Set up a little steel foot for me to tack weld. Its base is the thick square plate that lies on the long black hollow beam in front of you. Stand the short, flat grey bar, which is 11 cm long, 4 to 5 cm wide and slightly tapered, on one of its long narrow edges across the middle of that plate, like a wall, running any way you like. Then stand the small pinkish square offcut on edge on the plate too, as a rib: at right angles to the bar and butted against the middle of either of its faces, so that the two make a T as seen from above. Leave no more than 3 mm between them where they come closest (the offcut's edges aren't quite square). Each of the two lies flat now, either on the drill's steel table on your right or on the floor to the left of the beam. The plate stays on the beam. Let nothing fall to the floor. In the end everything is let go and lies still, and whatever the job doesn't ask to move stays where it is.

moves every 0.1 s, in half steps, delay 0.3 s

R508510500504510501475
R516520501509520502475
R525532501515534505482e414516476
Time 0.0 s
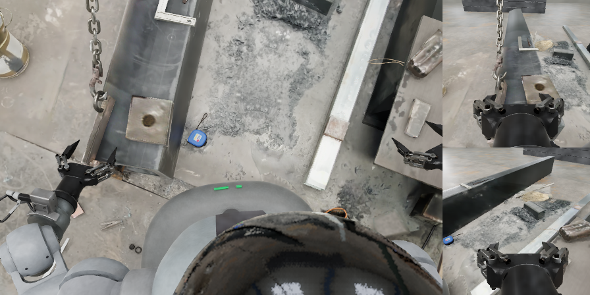C579 R619715301466558574590498543097e594691170 L424716294518557580598498479097e446682151

R531540502518544507495e393516476
R529550494514546508500
R528548499514548508500
R529548501507550507500e408508497
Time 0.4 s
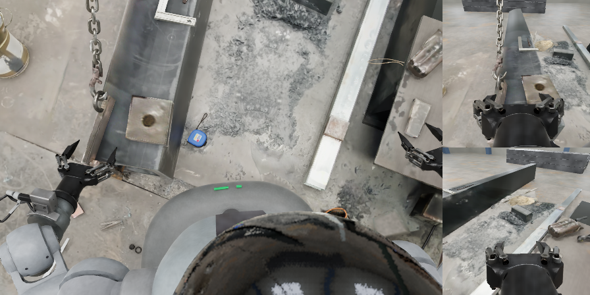C579 R624719302480551584597495526073e584693169 L424716294518557580598498479097e446682151

R529550501502550508500e459478469
R522550500491544508500
R518552501483542509500
R516534507485536507500e504510511
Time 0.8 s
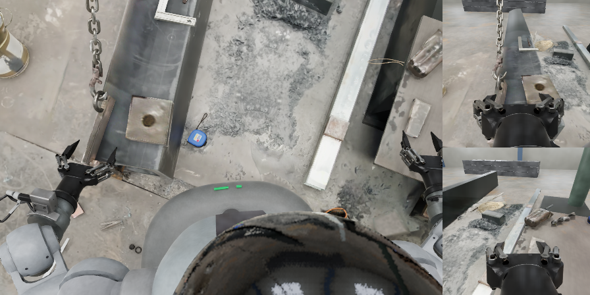C579 R635729302515544588599498484073e565696168 L424716294518557580598498479097e446682151

R512526508487528505500e508514519
R507516507491518504500
R503510507494512503500
R503504504e512500500
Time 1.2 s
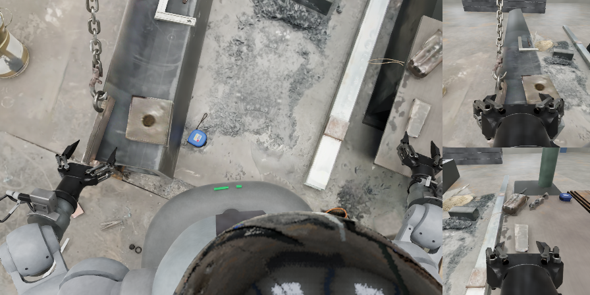C579 R639738301534554577592500460073e564695167 L424716294518557580598498479097e446682151

Re517492491
hold
hold
hold
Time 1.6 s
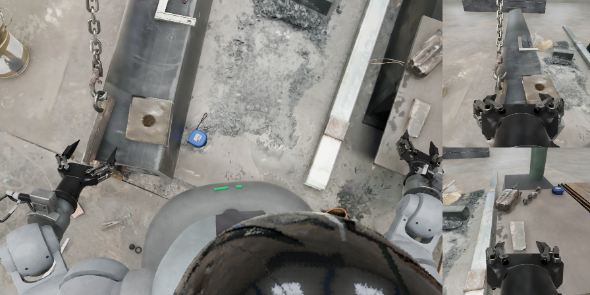C579 R641739301539558572588500453073e565698170 L424716294518557580598498479097e446682151

hold
R511514524500496500500
R521528547500494500500
R525534556500492500500e579510528
R517526537e575494508
R515528524
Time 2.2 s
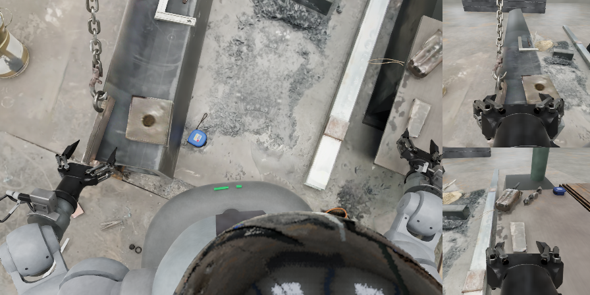C579 R643742306537557573589500455073e570698171 L424716294518557580598498479097e446682151

R510532520
R510532520e546492507
R509526517e555484500
R506522511
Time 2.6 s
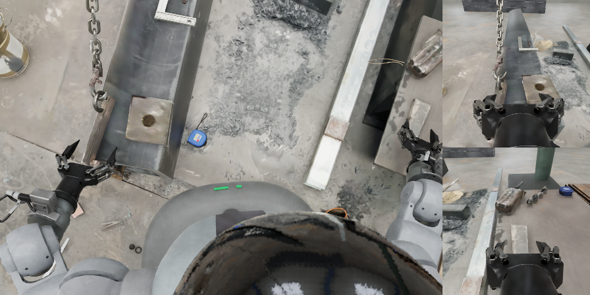C579 R645747313535557574590500457073e581698174 L424716294518557580598498479097e446682151

R504518509
R503514507500498500500e538486499
R503512507e546480495
R505512503
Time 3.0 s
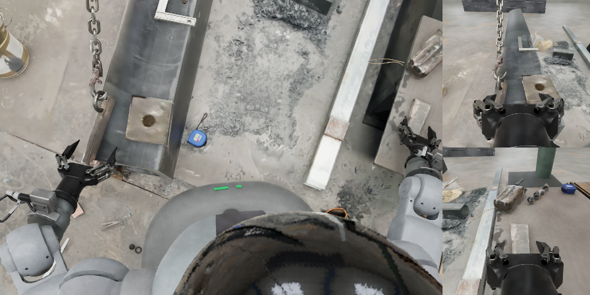C579 R647751315535557574590500457073e588697175 L424716294518557580598498479097e446682151

R503510506
R503510506
R503508507e531486502
R503506504e530486498
